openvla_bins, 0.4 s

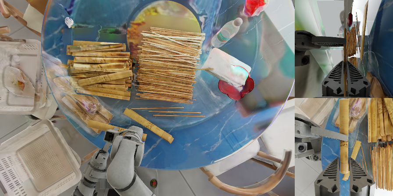R -61 167 848, -1 7 100, 25 -97 7, 39. L -145 148 859, 44 -89 6, -1 6 100, 11. Camera 1007, 1 -6 -100

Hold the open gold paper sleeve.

130 128 124 128 128 128 107 128 128 128 128 128 128 14
